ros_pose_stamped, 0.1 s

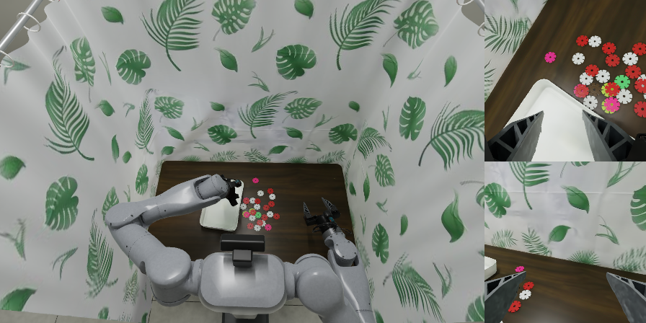R 356 -285 213, 93 28 -24, 28 -96 1, 78. L 419 58 166, 40 -30 -87, -85 -48 -23, 39. Camera -122 -12 1320, 52 3 -85, 3 -100 -1
right_pose: {position: {x: 0.3559, y: -0.2853, z: 0.2132}, orientation: {x: -0.779, y: -0.115, z: -0.611, w: 0.087}}
right_gripper: {position: 0.0784}
left_pose: {position: {x: 0.4190, y: 0.0576, z: 0.1657}, orientation: {x: 0.820, y: -0.511, z: 0.256, w: 0.020}}
left_gripper: {position: 0.0392}

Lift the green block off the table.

left_pose: {position: {x: 0.4159, y: 0.0336, z: 0.1621}, orientation: {x: 0.787, y: -0.577, z: 0.220, w: 0.014}}
left_gripper: {position: 0.0385}
